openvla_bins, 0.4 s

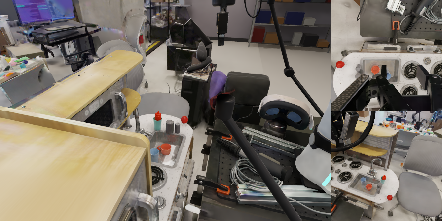R 195 -239 724, 6 92 39, -23 39 -89, 50. Camera 747, 0 -86 -52

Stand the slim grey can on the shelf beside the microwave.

120 161 171 75 94 150 148
